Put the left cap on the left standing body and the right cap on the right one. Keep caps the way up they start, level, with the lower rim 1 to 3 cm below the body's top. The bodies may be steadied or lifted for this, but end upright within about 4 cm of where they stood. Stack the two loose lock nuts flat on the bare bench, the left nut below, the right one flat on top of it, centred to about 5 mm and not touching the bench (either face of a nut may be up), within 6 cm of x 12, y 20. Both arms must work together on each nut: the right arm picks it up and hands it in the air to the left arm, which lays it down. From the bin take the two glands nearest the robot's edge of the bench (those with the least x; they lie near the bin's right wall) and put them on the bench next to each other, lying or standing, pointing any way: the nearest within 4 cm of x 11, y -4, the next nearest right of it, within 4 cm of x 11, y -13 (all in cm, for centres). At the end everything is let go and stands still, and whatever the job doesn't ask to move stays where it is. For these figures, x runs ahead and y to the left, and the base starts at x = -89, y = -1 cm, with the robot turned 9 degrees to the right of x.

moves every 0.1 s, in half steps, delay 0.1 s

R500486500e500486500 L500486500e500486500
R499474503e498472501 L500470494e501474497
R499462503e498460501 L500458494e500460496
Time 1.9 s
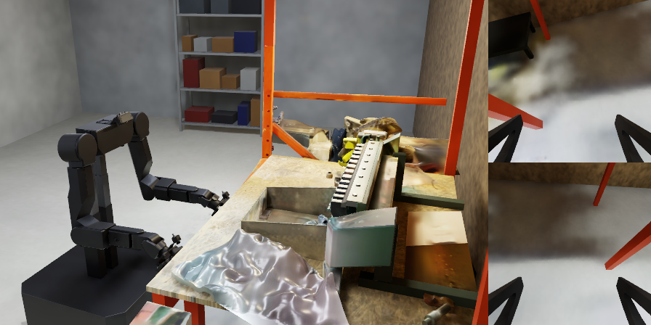C521 R442765641576551461462487409099e330745679 L489770767581554477464516408099e382744816

R499448503e498446501 L500446496e499448498
R499440503e498438501 L499438496e499438498
R499432503e498430501 L499430496e499430498
R501422502e498422501 L500420496e499422498
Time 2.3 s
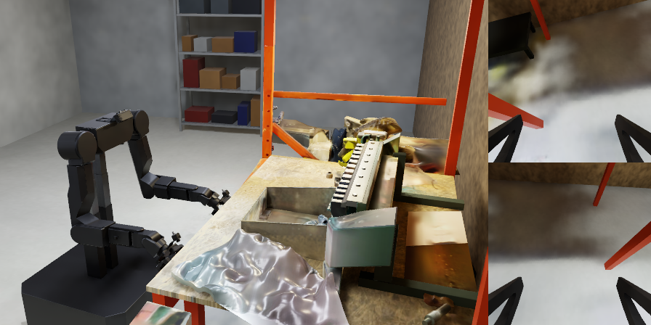C521 R442762641576552461462487409099e330742678 L488767767581554477464516408099e382742816

R500416500e498414501 L502414495e499414496
R502416499e498406501 L503414497e499406496
R501416497e499398503 L502416499e499400496
R502416499e500392504 L504414499e499392496
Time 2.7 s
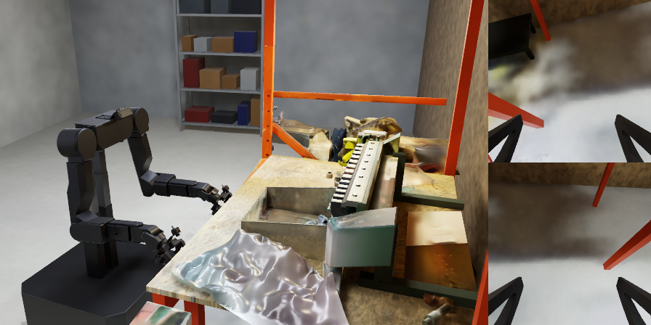C521 R441756641576552461462487409099e329739678 L488761766580555477464515408099e382739816

R504414499e500384506 L504414499e498384494
R504412499e501376508 L504412499e497376493
R504412499e500370511 L506412498e496370489
R504428500e499376513 L506424498e493376488
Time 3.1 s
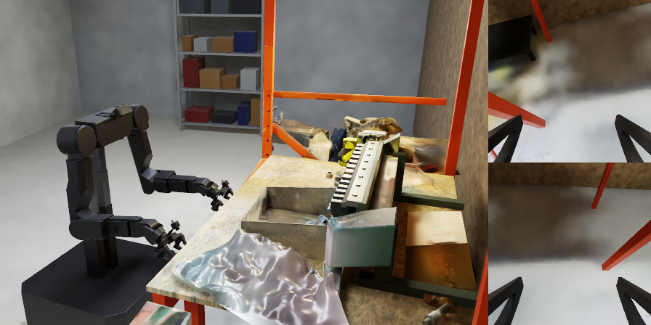C521 R441749641576552461462487409099e329736677 L488754767580555477464515408099e383735817

R504442499e500382515 L507438495e492384486
R502440499e499376518 L505434496e491376484
R500446500e499382518 L504440499e491382484
R499438498e499374518 L505430496e491374484
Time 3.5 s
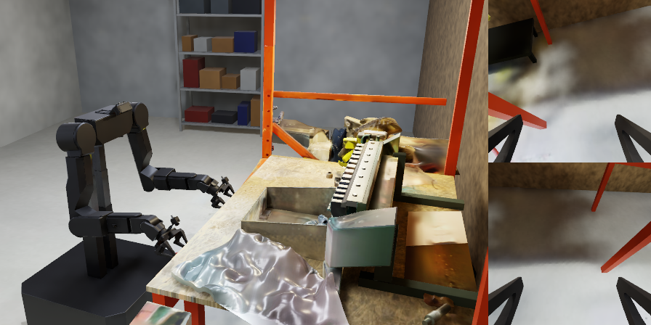C521 R442745641576551461462487409099e330732677 L488750767581554477464515408099e383732818

R499444498e499380518 L506438498e491380484
R501436497e499372518 L505430496e491372484
R499442498e499378518 L506436498e491378484
R502448499e499384518 L505442496e491384484
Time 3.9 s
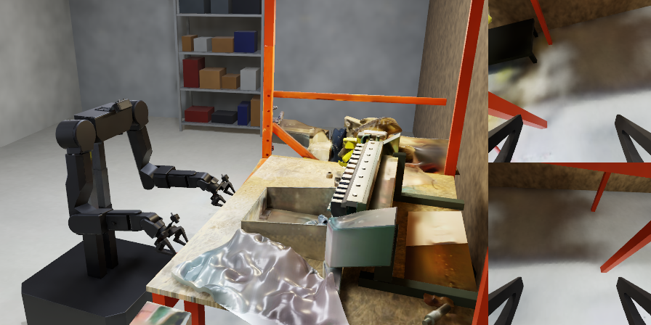C521 R441742641576552461462487409099e330729677 L488747767580555477464515408099e383729818

R501440497e499376518 L506436498e491376484
R499446498e499382518 L504440499e491382484
R499438498e499374518 L506432498e491374484
R500444500e499380518 L506438498e491380484
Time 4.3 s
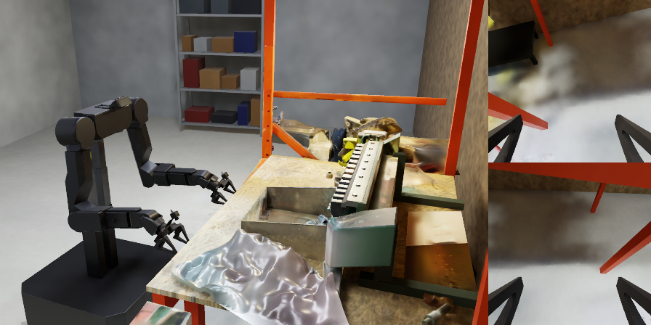C521 R442739641576551461462487409099e330726677 L488744767581554477464515408099e383726818

R502436499e499372518 L506432498e491372484
R499442498e499378518 L506438498e491378484
R502448499e499384518 L506442498e491384484
R501440497e499376518 L506436498e491376484
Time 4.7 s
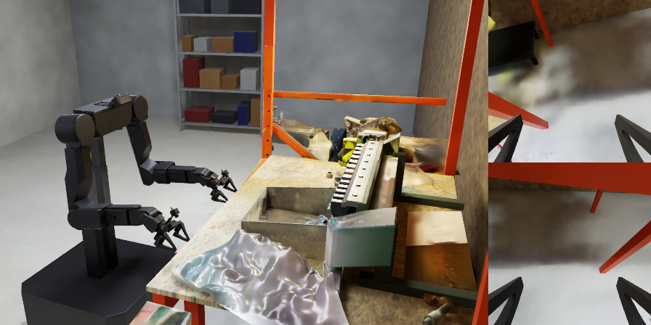C521 R442736641576551461462487409099e330723677 L488741767581554477464515408099e383723818

R499446498e499382518 L506440498e491382484
R499438498e499374518 L506432498e491374484
R500444500e499380518 L504438499e491380484
R500436500e499372518 L506430498e491372484
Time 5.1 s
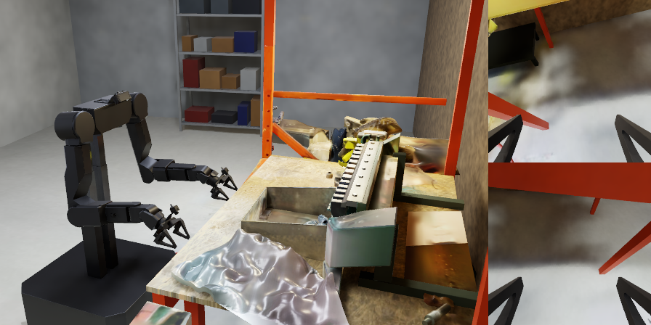C521 R442733641576551461462487409099e330720677 L488738767581554477464515408099e383720818

R499442498e499378518 L506438498e491378484
R502448499e499384518 L506442498e491384484
R501442497e499376518 L506436498e491376484
R500448500e499382518 L506440498e491382484
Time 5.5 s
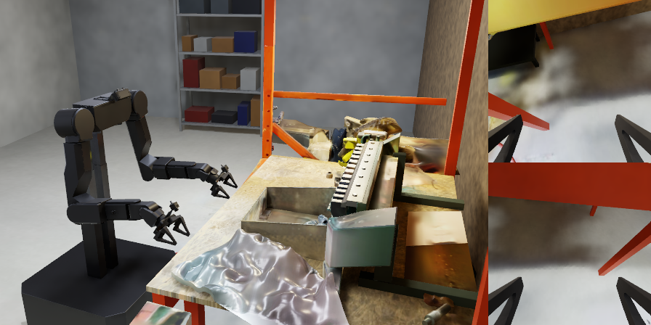C521 R442729641577551461462487409099e330717677 L488735766581554477464515408099e383717818

R499440498e499374518 L506432498e491374484
R499446498e499380518 L504438499e491380484
R500438500e499372518 L506430498e491372484
R499444498e499378518 L506438498e491378484
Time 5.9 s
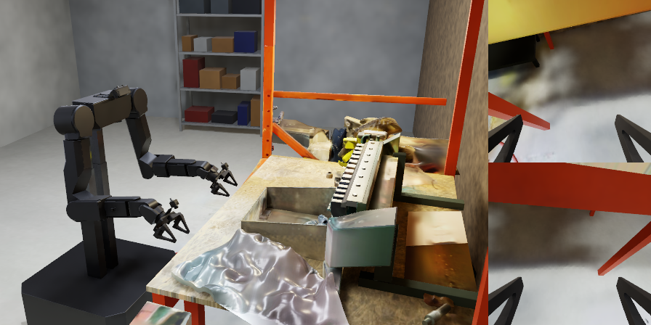C521 R442727641576551461462487409099e330714677 L488732767581555477464515408099e383714818

R502450499e499384518 L506444498e491384484
R499442498e499376518 L506436498e491376484
R499448498e499382518 L504440499e491382484
R499440498e499374518 L506432498e491374484
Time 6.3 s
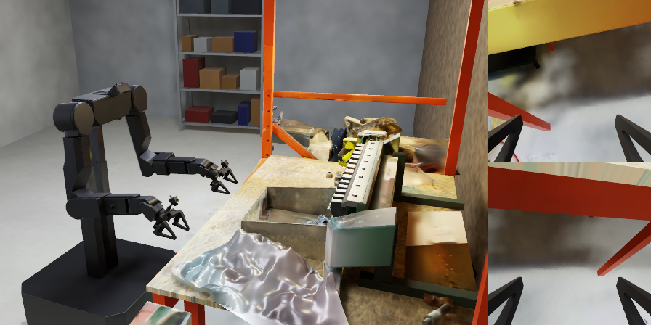C521 R442724641576551461462487409099e330711677 L488729766581554477464515408099e383711818

R500446500e499380518 L506438498e491380484
R499438498e499372518 L506430498e491372484
R499444498e499378518 L506438498e491378484
R499450498e499384518 L505442496e491384484
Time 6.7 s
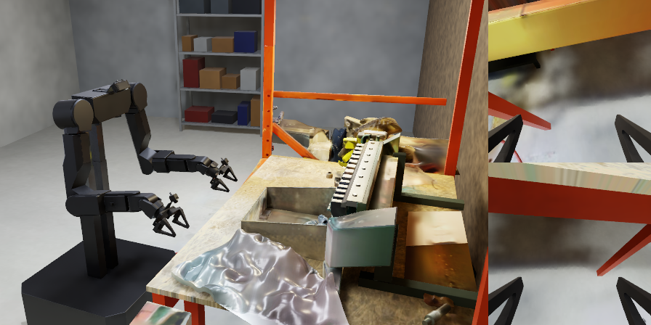C521 R441721641576552461462487409099e330708677 L488726767581555477464515408099e383708818

R499442498e499376518 L506436498e491376484
R500448500e499382518 L504440499e491382484
R500440500e499374518 L506432498e491374484
R499446498e499380518 L504440499e491380484
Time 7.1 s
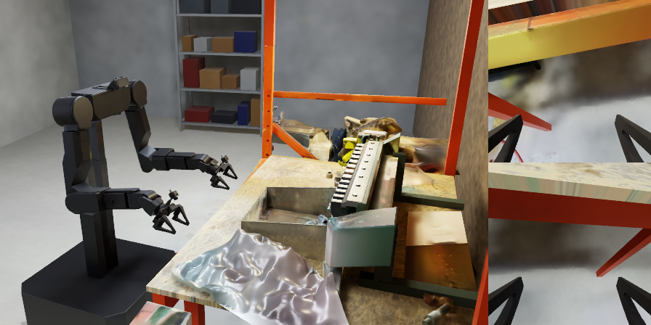C521 R442718641576551461462487409099e330705677 L488723767581554477464515408099e383705818

R500438500e499372518 L506430498e491372484
R499444498e499378518 L506438498e491378484
R502450499e499384518 L506442498e491384484
R499442498e499376518 L506436498e491376484
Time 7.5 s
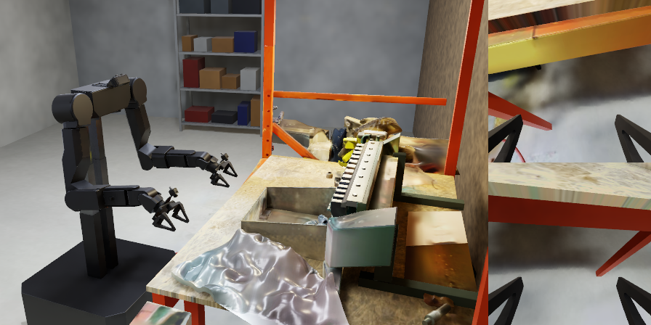C521 R442715641576551461462487409099e330702677 L488720767581554477464515408099e383702818

R499448498e499382518 L504440499e491382484
R499440498e499374518 L506432498e491374484
R499446498e499380518 L504440499e491380484
R500438500e499372518 L506432498e491372484
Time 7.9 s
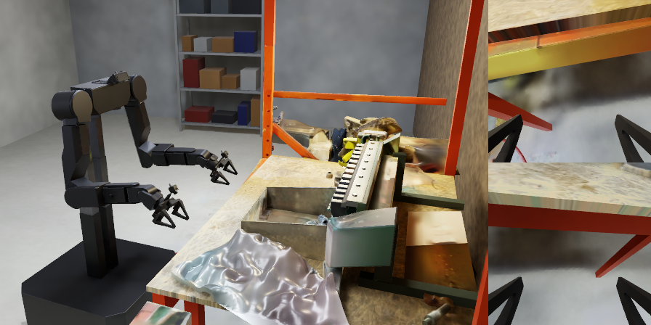C521 R442712641576551461462487409099e330699677 L488717767581554477464515408099e383699818

R499444498e499378518 L506438498e491378484
R502450499e499384518 L506444498e491384484
R499442498e499376518 L506436498e491376484
R497448499e499382518 L504440499e491382484
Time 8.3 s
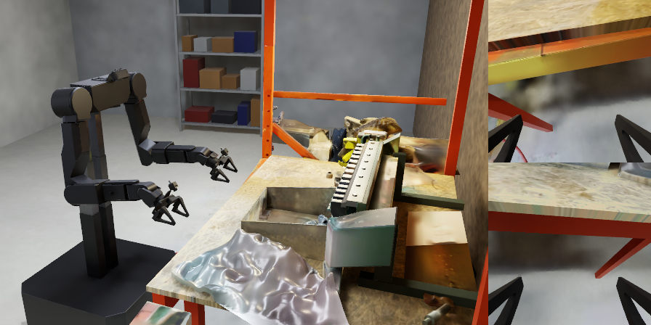C521 R442708641577551461462487409099e330696677 L488714766581554477464515408099e383696818

R499440498e499374518 L506432498e491374484
R499446498e499380518 L506438498e491380484
R499438498e499372518 L506430498e491372484
R499444498e499378518 L506438498e491378484
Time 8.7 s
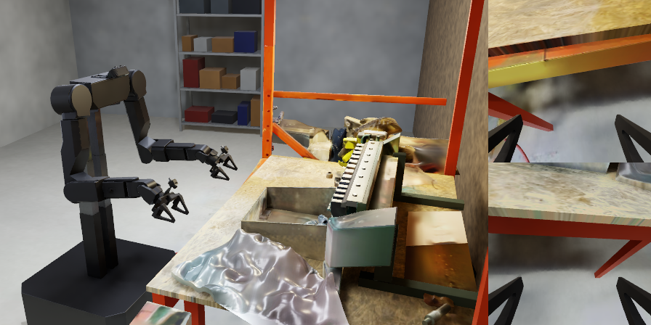C521 R442706641576551461462487409099e330693677 L488711767581555477464515408099e383693818

R501450497e499384518 L506442498e491384484
R499442498e499376518 L506436498e491376484
R500448500e499382518 L504440499e491382484
R500440500e499374518 L506432498e491374484
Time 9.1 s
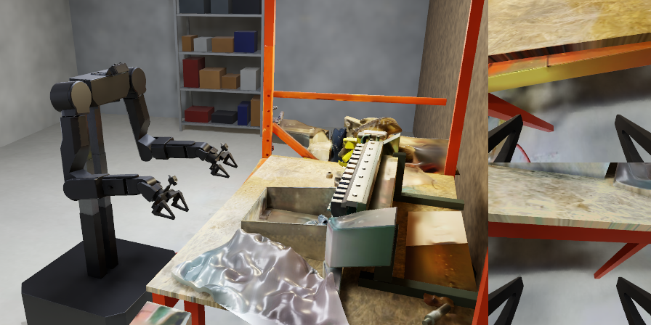C521 R442703641576551461462487409099e330690677 L488708766581554477464515408099e383690818

R499444498e499380518 L504440499e491380484
R500438500e499372518 L506432498e491372484
R499444498e499378518 L506438498e491378484
R502450499e499384518 L506444498e491384484
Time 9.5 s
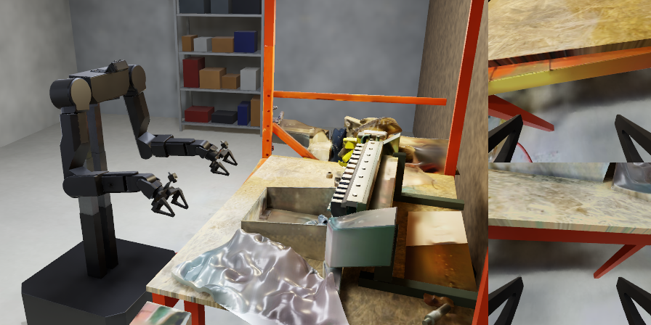C521 R441700641576552461462487409099e330687677 L488705767581555477464515408099e383687818

R499448498e499380518 L506442498e491380484
R499454498e499386518 L504446499e491386484
R499460498e499392518 L504452499e491392484
R498466501e499398518 L504458499e491398484
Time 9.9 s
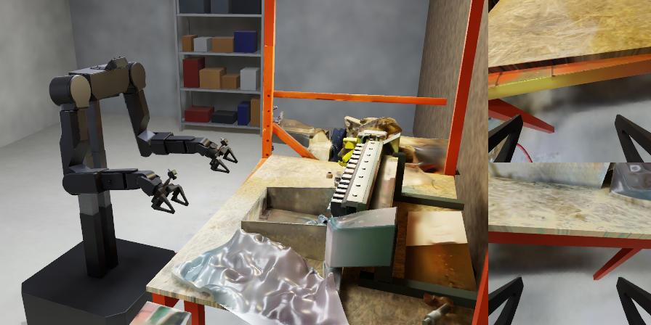C521 R442697641577550461462487409099e330684677 L488702766581553477464515408099e383684818

R499468503e498404516 L501462497e491404484
R496468501e498410516 L501462497e494410485
R496470501e498416516 L501464497e493416488
R498468501e499422513 L501464497e495422487
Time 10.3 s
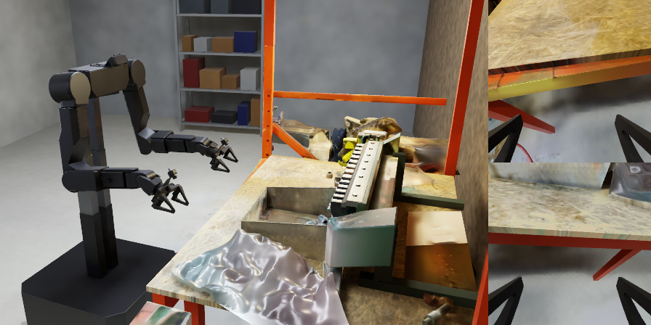C521 R442696641577550461462487408099e330682677 L489701767581553477464516408099e383681817

R497470503e499428513 L500464496e493428488
R497470503e499434513 L500464494e495434487
R497470503e498438512 L498464494e496440489
R498468501e499444507 L500464500e495444493
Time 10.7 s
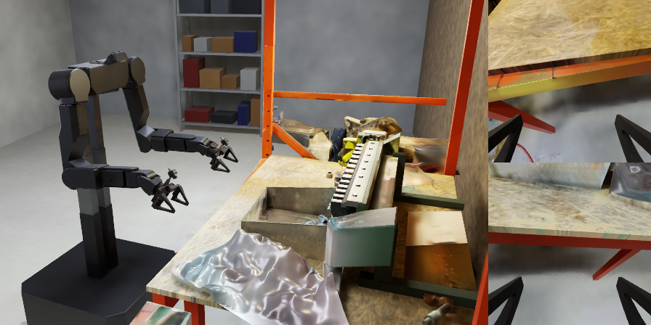C521 R442696641577551461462487408099e330679678 L489701766581554477463516408099e382678817

R500466500e500448504 L501464502e496450495
R500464500e500454504 L500466500e499454496
R500466500e501460502 L499466498e499460498
R500470500e499466503 L499470498e499466498
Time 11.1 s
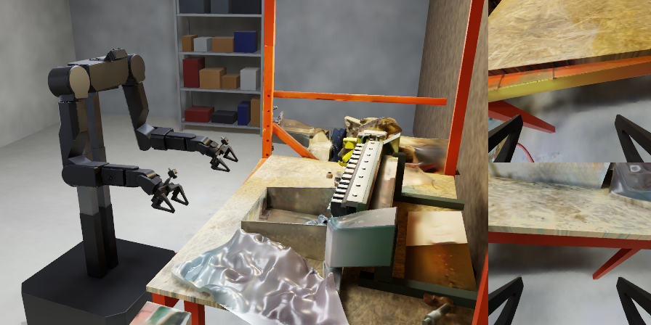C521 R442696641576551461462487408099e330676678 L489700766581554477463516408099e382676816

R500476500e501472502 L499476498e499472498
R500482500e500478500 L499482498e499478498
R501488502 L499488498
R501492502 L501492497
